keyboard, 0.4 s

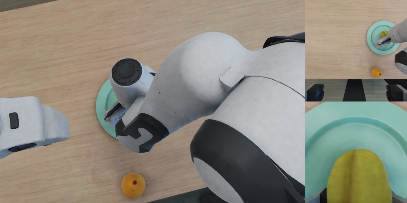R -55 871 222, 1 100 -1, 72 0 69, 51. L -229 496 53, 2 100 -2, 97 -1 23, 78. Camera 913, 0 97 26, 100 0 0

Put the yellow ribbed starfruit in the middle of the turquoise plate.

R> z27
